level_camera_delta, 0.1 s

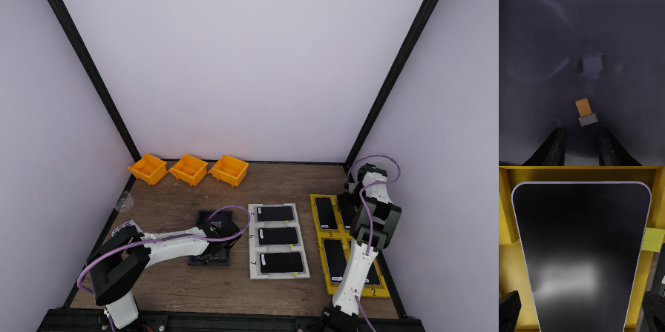R 462 824 514, 1 100 1, 100 -1 -4, 87. L -136 837 331, -15 94 30, 99 14 7, 22. Camera 859, 1 73 69, 100 -1 0

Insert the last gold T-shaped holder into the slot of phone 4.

R500500500500500500501 L513481524531475491499
